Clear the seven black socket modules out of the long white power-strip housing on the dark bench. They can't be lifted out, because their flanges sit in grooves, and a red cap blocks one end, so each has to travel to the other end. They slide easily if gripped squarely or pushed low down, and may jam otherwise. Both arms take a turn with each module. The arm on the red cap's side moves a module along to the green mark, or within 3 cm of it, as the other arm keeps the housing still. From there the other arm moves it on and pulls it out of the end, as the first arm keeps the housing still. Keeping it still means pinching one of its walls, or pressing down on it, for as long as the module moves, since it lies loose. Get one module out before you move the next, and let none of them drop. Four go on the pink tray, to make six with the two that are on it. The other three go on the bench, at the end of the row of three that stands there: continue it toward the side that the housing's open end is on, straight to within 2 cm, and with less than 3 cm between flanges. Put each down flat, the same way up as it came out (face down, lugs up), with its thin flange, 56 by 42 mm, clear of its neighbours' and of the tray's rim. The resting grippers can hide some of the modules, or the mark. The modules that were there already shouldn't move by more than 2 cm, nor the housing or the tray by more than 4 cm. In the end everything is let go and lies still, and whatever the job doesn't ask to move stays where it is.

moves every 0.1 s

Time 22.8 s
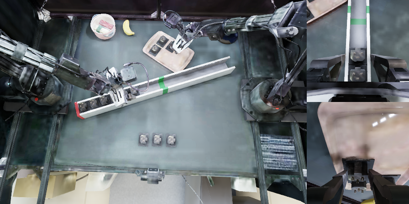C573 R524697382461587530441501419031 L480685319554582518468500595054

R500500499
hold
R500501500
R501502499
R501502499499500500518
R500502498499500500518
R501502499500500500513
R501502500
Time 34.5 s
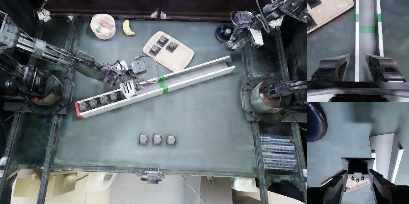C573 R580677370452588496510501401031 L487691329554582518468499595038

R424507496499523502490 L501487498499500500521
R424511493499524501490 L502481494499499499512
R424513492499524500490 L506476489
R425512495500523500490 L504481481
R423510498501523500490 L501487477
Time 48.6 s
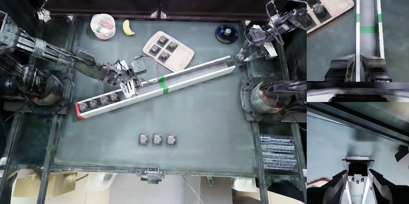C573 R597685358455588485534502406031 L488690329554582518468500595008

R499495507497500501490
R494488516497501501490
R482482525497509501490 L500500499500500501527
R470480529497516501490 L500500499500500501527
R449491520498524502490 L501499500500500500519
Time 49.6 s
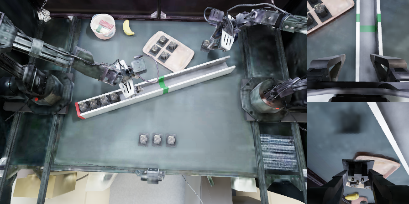C573 R557681371454588516465499406031 L487688328552583518468499595054

R428515503502529500490 L501483481
R431517505503524500490 L498489476
R453528505503512499490 L484494478
R474538504503502498490 L471497482
R491536504 L458499485
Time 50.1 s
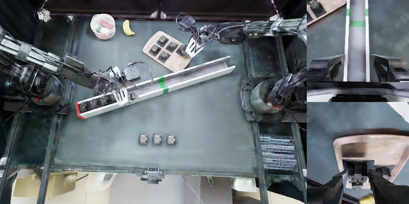C573 R535691372461588528441500419031 L481685319554583518468501595054

R497527503 L452500485
R500515501 L452500485
R503510499 L455501486
R504507498 L464502490
R504506498 L472503493
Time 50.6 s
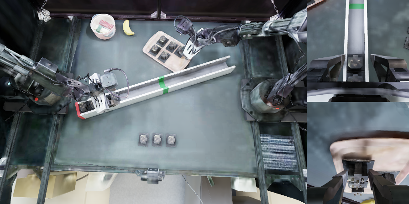C573 R534695374460587529441501419031 L463685313555582517468501595054

R504506498 L484502498
R504505497 L492502501
R503504498 L496503503
R503503498 L497502503
R502502500 L497503502
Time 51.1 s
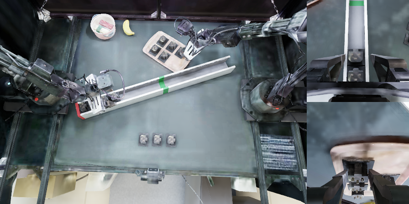C573 R535697373461587529442501419031 L460685312555582517468501595054

L497503502
L498502502
L499502501
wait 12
R500502500
R500504500500499500490
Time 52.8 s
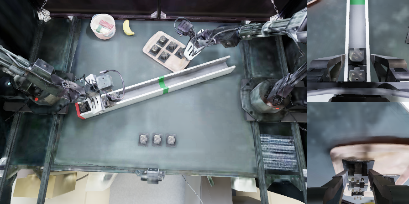C573 R535697373461587529442501419031 L460685312554582518469500595054

R500502500501499501518
R501502500500500500518
R501502500500500500513
hold
hold
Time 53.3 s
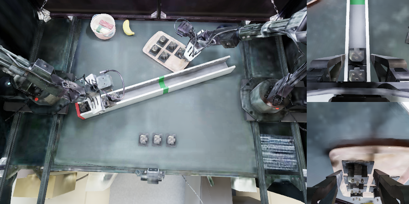C573 R535698373460587529443501418048 L460685312554582518469500595054

hold
hold
R501487501
R501474501
R499459499500490501500
R495451497501479502500
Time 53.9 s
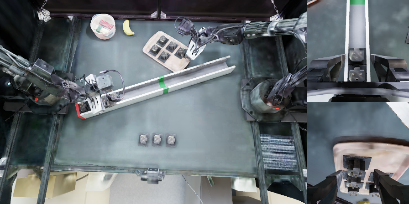C573 R536691371460589524452502412048 L460685312554582518468500595054

R495459485500473503485
R496471472499471504485
R496481461498469503491
R499488457498468502500
R500493455498467502500
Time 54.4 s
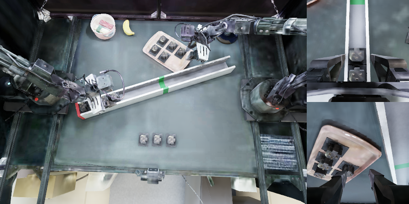C573 R535683358453588502500502400034 L460685312554582518468500595054

R500494453498466502500
R499504460498473501500
R499513469498480501500
R499521483498490500500
R500525491498496499500
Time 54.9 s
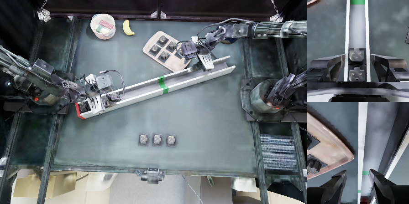C573 R535687346454587485533501406034 L460685312554582518468500595054

R499516496
R499507496
R499502496
R499501495
R499501495
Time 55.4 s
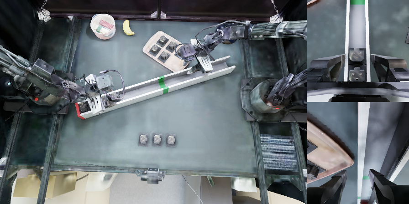C573 R535690346454588485533501406034 L460685312554582518468500595054

R500501495
R500501498
hold
hold
hold
hold
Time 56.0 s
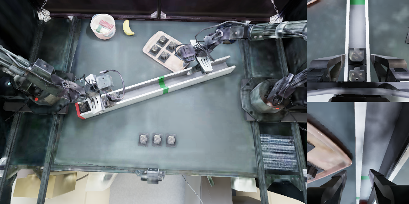C573 R535690345454588484533500406034 L460685312554582518468500595054

R500500499500500500466 L500500500500500500468
R500499500500500501466 L500500500500500500468
R500499500500501501480 L500500500500500500481
R500500500500500500493 L500500500500500500492
R500500500500500500493 L500500500500500500492
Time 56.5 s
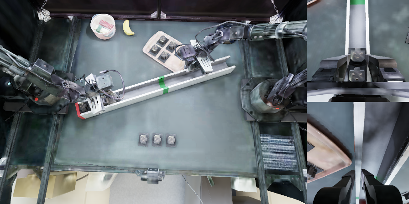C573 R535690345454587484533500406008 L460685313554582518468500595032

R500499501500500500493 L500500500500500500492
L507499502
L515498506
L532497511
L544495516
L552496519
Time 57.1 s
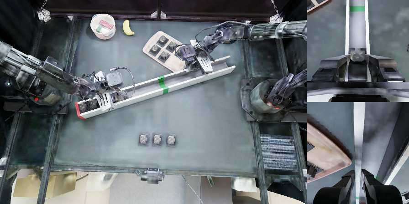C573 R535690345454587484533500406008 L470685316553583518469499595032

L555496519
L557496520
L557496520
L557495521
L557495521
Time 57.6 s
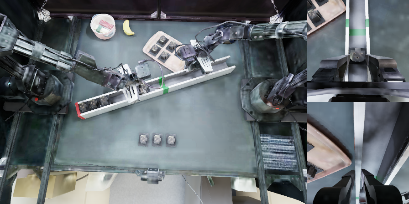C573 R535690345454587484533500406008 L493686324553583518470498595032

L556495520
L553495519
L542494516
L533494512
L520493508
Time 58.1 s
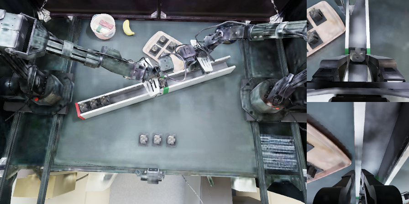C573 R535690345454587484534500406008 L511686329553583518469499595032

L511492505
R499499501500500501518 L506493503500499498519
R499500501500500500518 L505493502500499498519
R499500500500501500514 L506491502500500497512
L506490502
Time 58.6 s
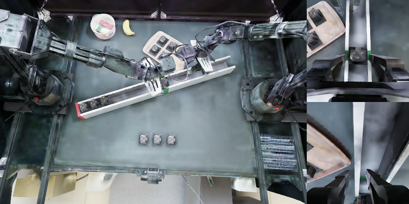C573 R535690344454587483534500406024 L512687330552583518469499595049

L506490502
L504491502
L502493501
R498490496500500500528 L493494498
R496482491500500500528 L483496494
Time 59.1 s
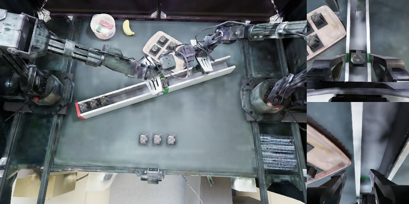C573 R535689344455588484532499405043 L512685330554582518468500595049

R483481478501499501517 L463501491
R473486467 L450505488
R459493466501498501500 L446508490500502502479
R449497471501498501500 L446511495501502502479
R454500481 L460519497500502502488
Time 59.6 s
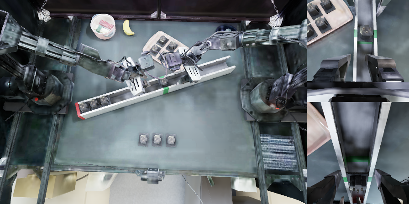C573 R520686332454587483532499405052 L494684329555581519467501594029

R462500487 L473526497500502502500
R477499495 L484522497501502503500
R489498499 L489516498501502504500
R496498501 L491514498501501504500
R498497502 L491513497500501504500
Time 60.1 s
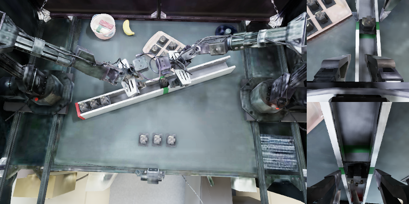C573 R513686329454588483533499406052 L491687329557580518468501595028

R498498502 L491514498500501504500
R498498502 L491513497500501504500
R499498501 L493510498500500503500
L496507498
L498503499
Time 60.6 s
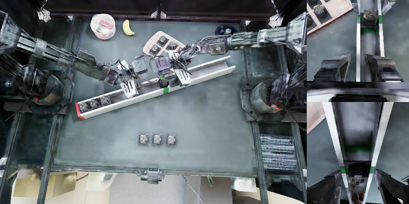C573 R512686330454587484533500406052 L489690329554582518468500595028

L499501498
hold
hold
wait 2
R500499500500500500471 L499500500500500500471
R500499500500500500471 L500500499500501500471
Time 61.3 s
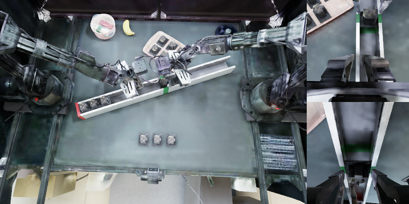C573 R512686330454587484533500406037 L488690329554582518468500595011

R500499500500499500482 L500500500500500500485
R499499500501499500493 L500499500500500500493
R500500500500500500493 L500500500500500500493
R499499500500500501493 L500500500500500500493
R508500503
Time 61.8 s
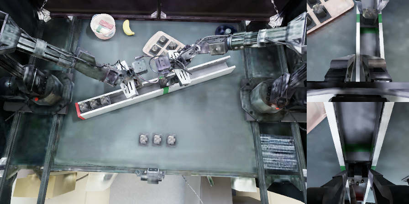C573 R512686330454587484533500406032 L488690329554582518468500595008

R517500506
R536501513
R551502518
R561501523
R566501524
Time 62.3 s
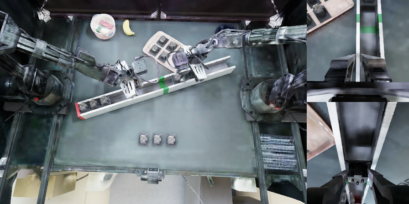C573 R530685336453587484535502406032 L488690329554582518468500595008

R567501524
R568502522
R568503521498502499490
R567503521498502499490
R567503520498503499490
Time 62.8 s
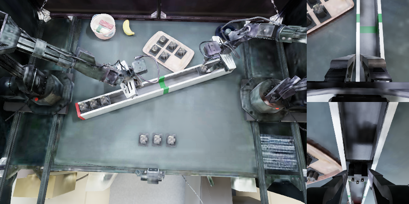C573 R558684346453587485535502406031 L488690329554582518468500595008

R568505520498502498490
R568505519497502498490
R568505517496502499490
R565505515496502499490
R561505513496502499490
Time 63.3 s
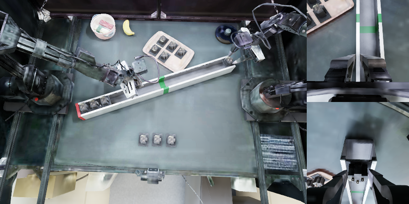C573 R587684355454588486534503406031 L488690329554582518468500595008

R546504509496502500490
R534503507496501500490
R518503502496500500490
R507504498496500501490
R498497504496499501490
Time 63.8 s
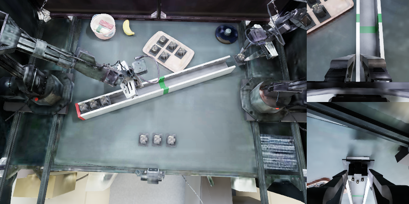C573 R598684358454588486533502406031 L488690329554582518468500595008

R494490513496500501490
R484484521496506501490 L500500501500500500527
R474482525496511501490 L500500500500500500527
R454490513497518501490 L500500501500500500520
R440501500497522501490
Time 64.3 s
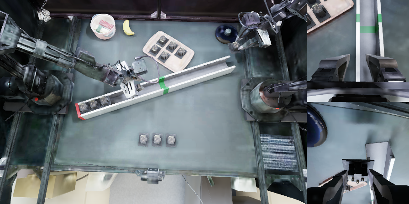C573 R587677369452588494514501401031 L488690329554582518468500595033

R427508490498525501490 L500493500500500500521
R423512483498527501490 L501485500500500500521
R422514481498528501490 L503480495500500499512
R422515482499528500490 L506476488
R424516483499528499490 L502483481
